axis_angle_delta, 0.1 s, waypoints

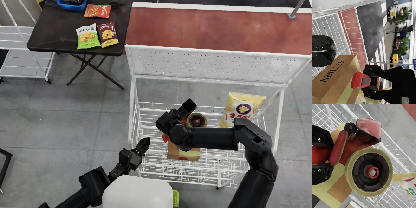R 471 -146 174, 21 -27 -94, -77 -63 1, 30. L 424 5 152, 80 -51 -31, -54 -84 0, 0. Camera 60 -40 1218, 47 1 -88, 2 -100 0

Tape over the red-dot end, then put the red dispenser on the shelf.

right position: 0.3 0.3 0.4; rotation: 0.72 -0.59 0.38 0.6; gripper: 0.0
left position: 0.0 0.0 0.0; rotation: -0.89 -0.05 0.46 0.6
